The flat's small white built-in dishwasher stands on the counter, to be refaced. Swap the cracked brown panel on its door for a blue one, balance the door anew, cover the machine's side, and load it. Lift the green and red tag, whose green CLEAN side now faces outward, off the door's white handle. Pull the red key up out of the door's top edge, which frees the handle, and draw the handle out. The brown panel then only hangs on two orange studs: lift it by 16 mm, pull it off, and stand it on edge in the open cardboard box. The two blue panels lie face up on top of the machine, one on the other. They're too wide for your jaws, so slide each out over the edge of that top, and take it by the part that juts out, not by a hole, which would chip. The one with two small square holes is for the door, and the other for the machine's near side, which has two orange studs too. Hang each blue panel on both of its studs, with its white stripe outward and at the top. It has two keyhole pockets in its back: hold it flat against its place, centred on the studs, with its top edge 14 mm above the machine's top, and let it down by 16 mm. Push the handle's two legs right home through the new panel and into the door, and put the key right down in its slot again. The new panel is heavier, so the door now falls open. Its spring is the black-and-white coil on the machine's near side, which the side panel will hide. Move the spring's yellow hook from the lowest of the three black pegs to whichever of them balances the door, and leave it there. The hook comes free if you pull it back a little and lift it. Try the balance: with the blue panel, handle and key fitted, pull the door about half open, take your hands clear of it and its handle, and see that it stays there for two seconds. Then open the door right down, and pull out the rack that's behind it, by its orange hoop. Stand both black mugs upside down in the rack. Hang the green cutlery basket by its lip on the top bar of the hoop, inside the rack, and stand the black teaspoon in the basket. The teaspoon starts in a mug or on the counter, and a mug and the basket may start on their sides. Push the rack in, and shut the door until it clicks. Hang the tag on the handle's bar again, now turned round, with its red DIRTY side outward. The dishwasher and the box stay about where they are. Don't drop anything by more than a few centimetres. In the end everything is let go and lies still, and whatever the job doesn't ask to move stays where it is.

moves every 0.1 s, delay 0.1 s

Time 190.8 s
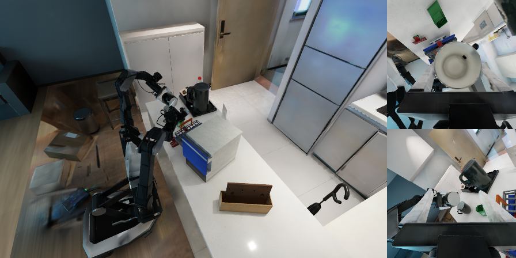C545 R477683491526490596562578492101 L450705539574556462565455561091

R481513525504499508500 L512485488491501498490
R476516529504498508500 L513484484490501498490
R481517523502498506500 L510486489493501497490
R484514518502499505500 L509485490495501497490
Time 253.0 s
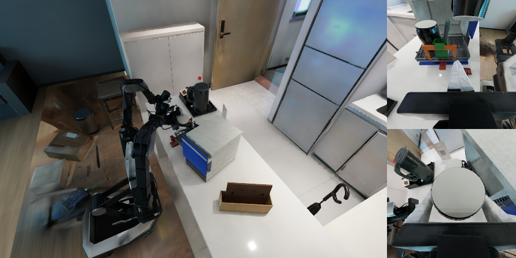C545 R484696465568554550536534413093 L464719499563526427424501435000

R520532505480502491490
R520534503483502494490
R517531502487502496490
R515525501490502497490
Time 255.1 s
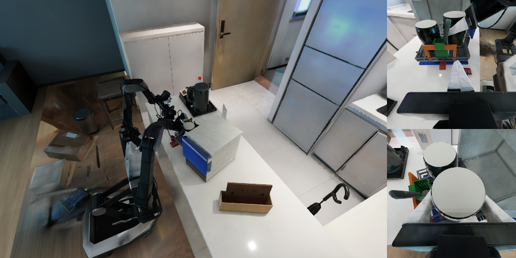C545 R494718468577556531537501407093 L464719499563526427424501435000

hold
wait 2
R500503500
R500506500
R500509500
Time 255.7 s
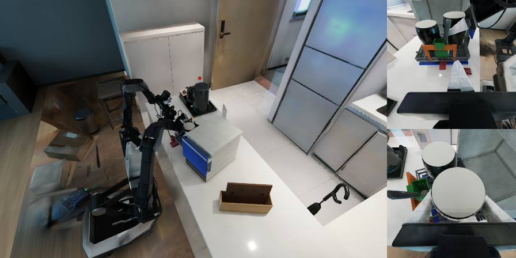C545 R494718468577556530537500407093 L464719499563526427424501435000

R500509500
R500508500
R500508500
R501508500
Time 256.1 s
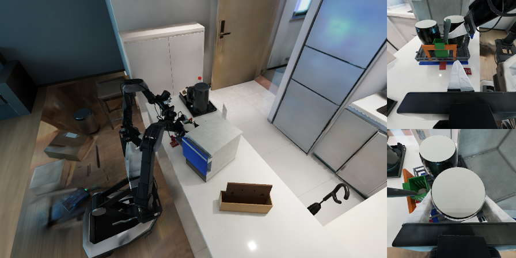C545 R494721468577556530537500407093 L464719499563526427424501435000

R500508500
R500508500
R500508500
R500509500
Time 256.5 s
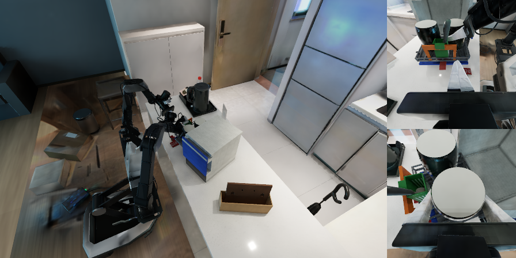C545 R494723468577556531537500407093 L464719499563526427424501435000

R500511499
R500510499
R499509499
R499508498
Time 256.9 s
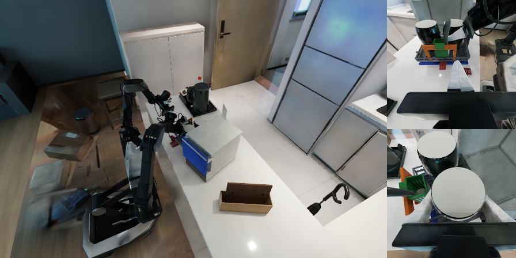C545 R494724468578555531536502407093 L464719499563526427424501435000

R499508498
R499508498
R499509498
R500507498
R500507498
R500500500500500500490
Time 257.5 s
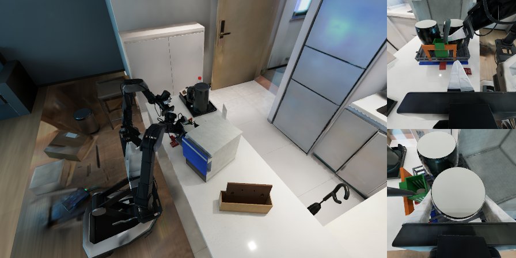C545 R494724468578554531536502407093 L464719499563526427424501435000

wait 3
R500500500500500500514
R500500500500500500509
R500500500500500500508
R500498501
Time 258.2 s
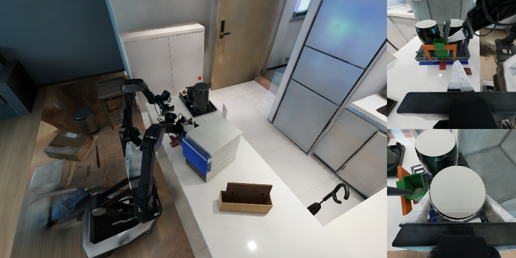C545 R495725468578555531536501407101 L464719499563526427424501435000

R500496501
R499497501
R499498501
R488490497
R476482492
R472479492
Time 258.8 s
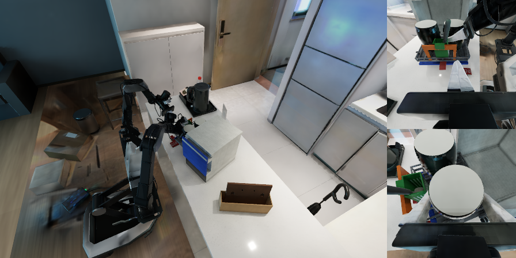C545 R493723467578555530536501407101 L464719499563526427424501435000

R471477492502496499500
R471478491502493498500
R476482492502494498500
R480482493505490495500
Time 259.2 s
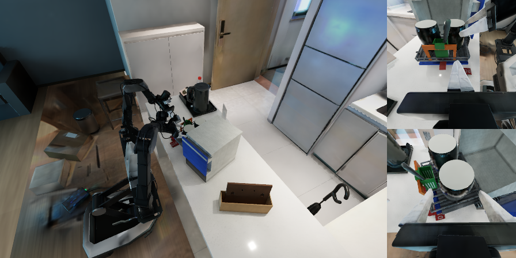C545 R482716464577554535540502409101 L464719499563526427424501435000

R481483492507485493500
R479483485507484492500
R479480481508484491500
R480480477508486490500 L506503493
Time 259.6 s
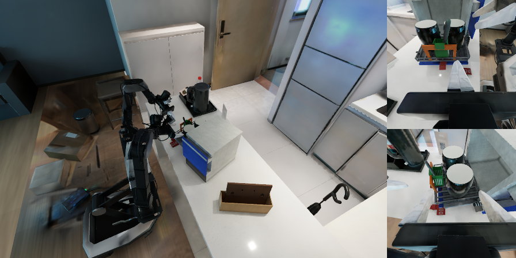C545 R475709460573542553558504418101 L464719499563526427424501435000

R483483476507488490500 L511505488
R487487480506491493500 L510506485
R490491483505494495500 L508505487
R492492485503495495500 L506503489
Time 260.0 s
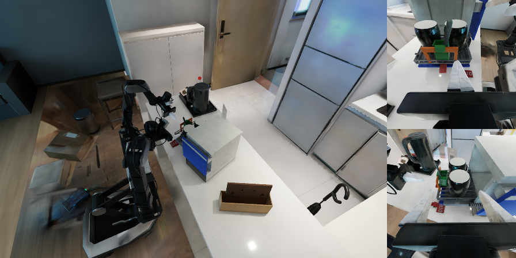C545 R470703453569528567569503428101 L468720496563526427425500434000

R492493488502495495500 L505503490
R494494490502496496500 L504502492
R495496492502497497500 L503502493
R495497493502498498500 L503502494
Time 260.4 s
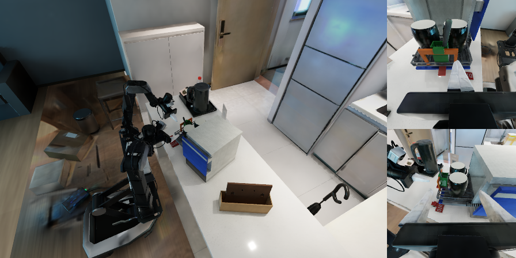C545 R468700449566522571573501432101 L470721493563526427424500435000

R495496494502498498500 L503501494
R495496494501497498500 L503501494
R495496494501497498500 L503501494
R497497496 L502500495
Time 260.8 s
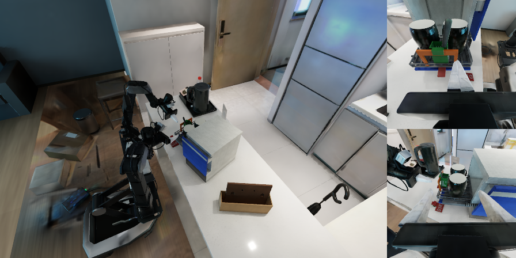C545 R467699446565519574575500434101 L471721492563526427424500435000

R498499498 L501500497
L501499498
L500500498
L500500498
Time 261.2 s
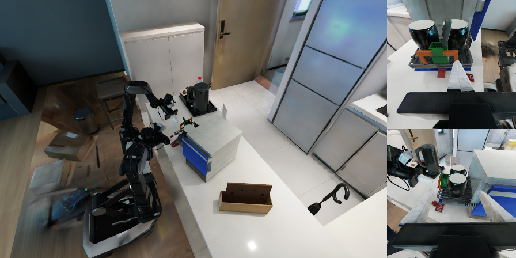C545 R467699445565518574575500434101 L471721491563526427424500435000

L500500498
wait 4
L507503491
L514506483
L520506474
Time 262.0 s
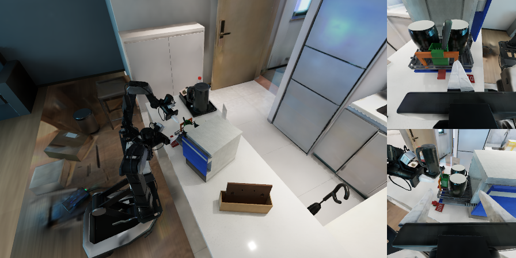C545 R466699445564518574576500435101 L473722489563526427425500434000

L523502471
L515499479
L516499478
L521499476
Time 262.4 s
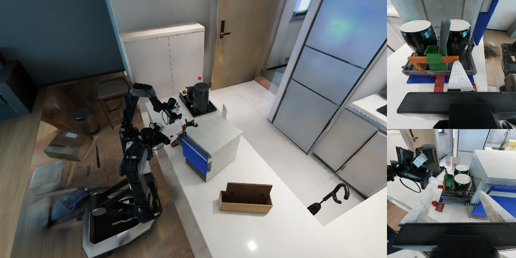C545 R466699445564518574576500435101 L480723481563526427424500435000

L517498478
L517498477
L521499475
L517499478
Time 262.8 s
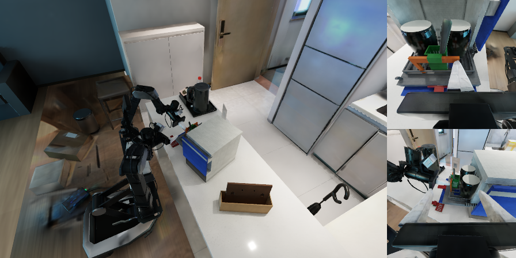C545 R466699445564518574576500435101 L487723473563526427425500434000

L517499477
L521499475
L517499478
L515499479
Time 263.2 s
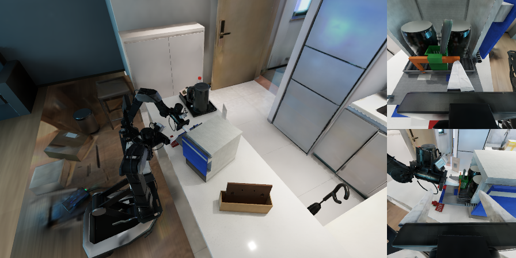C545 R466699445564518574576500435101 L495723464563526427424500435000

L516499481
L517498479
L510498486
L508498489
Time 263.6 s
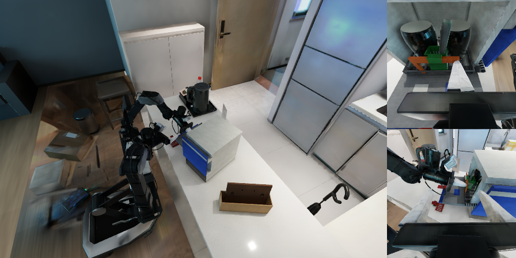C545 R466699445564518574576500435101 L500723457563526427424500435000

L508499490
L508499489
L506499491
L505499492
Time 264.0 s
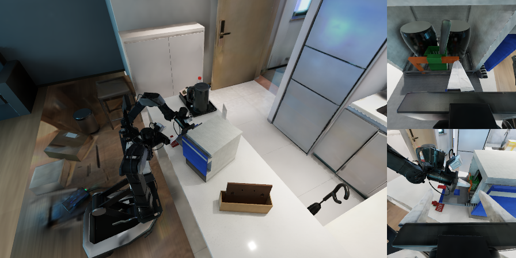C545 R466699445564518574576500435101 L503723454563526427424500435000

L505498492
L505498492
L505499492
L504499493
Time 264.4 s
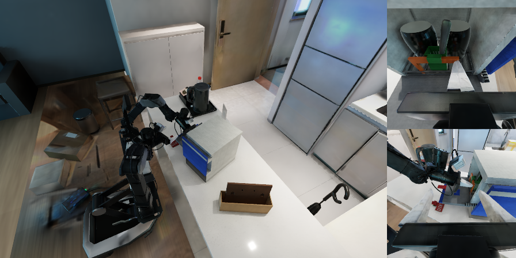C545 R466699445564518574576500435101 L505723452563526427424500435000

L502499496
L500498498
L500498498
L500499498
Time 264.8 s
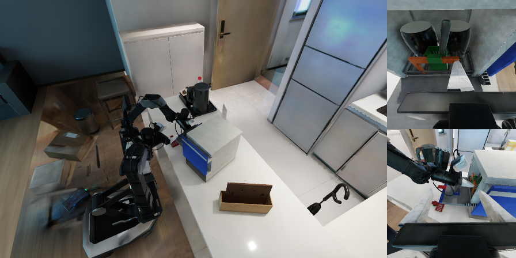C545 R466699445564518574576500435101 L506723451563526427424500435000

L500498499
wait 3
L493497512499499501500
L487495525499499502500
L483493536499499503500
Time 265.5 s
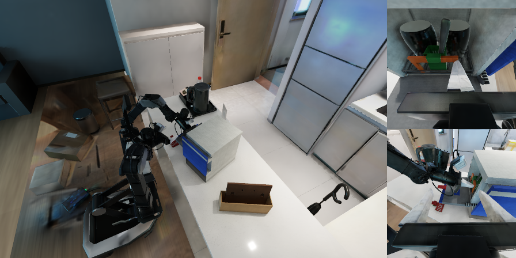C545 R466699445564518574576500435101 L504723452562526426424499435000

L491494529499498502500
L495500530499497502500
L495505534498498504500
L495507544498496505500
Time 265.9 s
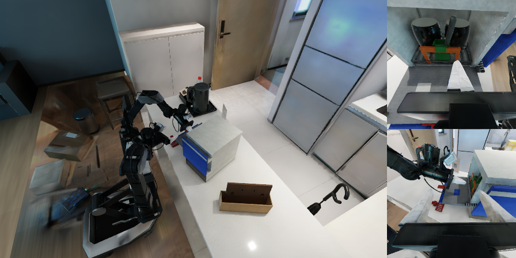C545 R466699445564518574576500435101 L500722462562527426424495435000

L498503533499496503500
L495504529499498502500
L492506532499499501500
L493509543499497501500
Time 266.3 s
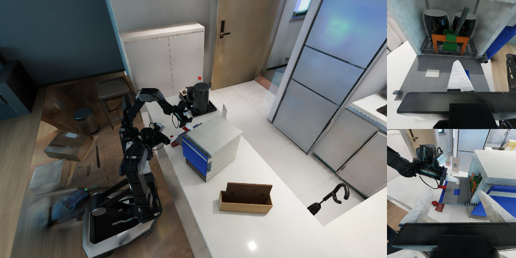C545 R466699445564518574576500435101 L499724473563527427426491433000

L496505531499497501500
L494507529500497499500
L491509531
L490514540501498499500
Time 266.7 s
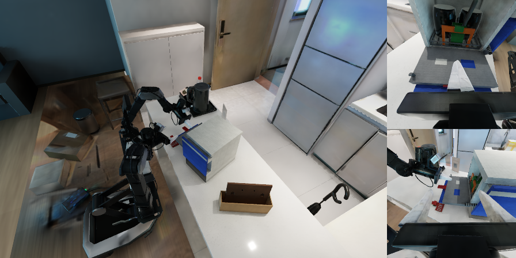C545 R466699445564518574576500435101 L496727484564526428427491432000

L494510530
L494515526501498499500
L492521527501500497500
L491527534501499498500
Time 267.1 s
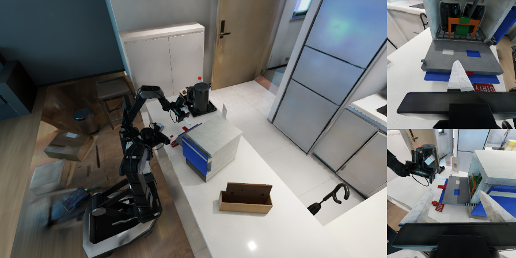C545 R466699445564518574576500435101 L494730494565525428427495432000

L493520525
L496523516501499499500
L498530512502502497500
L498540514502502500500
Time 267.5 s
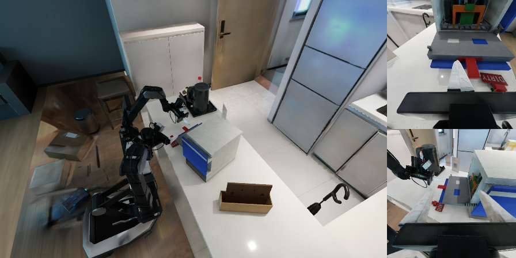C545 R466699445564518574576500435101 L492738502566524429426500432000

L498529513
L503519503
L507516496500501499500
L507519494
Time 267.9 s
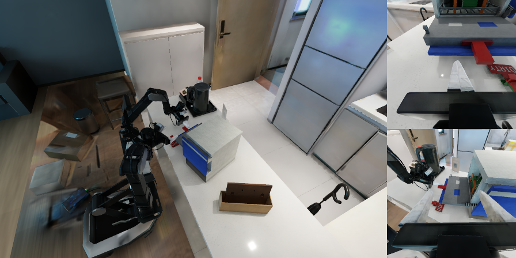C545 R466699445564518574576500435101 L492749504565525428426500433000

L505516495500502501500
L506506494
L507501494
L506500492
